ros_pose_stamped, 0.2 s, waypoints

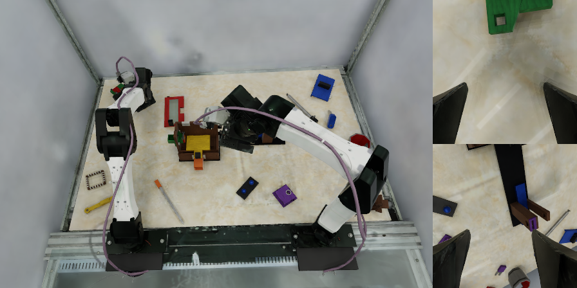R 269 -58 233, 43 28 -86, 89 -25 37, 75. L 550 377 33, 45 56 -69, 67 -73 -15, 90. Camera -194 7 963, 51 2 -86, -2 -100 -4
right_pose: {position: {x: 0.2691, y: -0.0581, z: 0.2328}, orientation: {x: 0.744, y: 0.613, z: 0.266, w: 0.031}}
right_gripper: {position: 0.0748}
left_pose: {position: {x: 0.5497, y: 0.3771, z: 0.0333}, orientation: {x: -0.867, y: -0.310, z: -0.333, w: 0.203}}
left_gripper: {position: 0.0905}

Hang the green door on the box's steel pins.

right_pose: {position: {x: 0.2691, y: -0.0581, z: 0.2326}, orientation: {x: 0.744, y: 0.612, z: 0.266, w: 0.031}}
left_pose: {position: {x: 0.5888, y: 0.3952, z: 0.0505}, orientation: {x: -0.830, y: -0.336, z: -0.400, w: 0.196}}
left_gripper: {position: 0.0894}
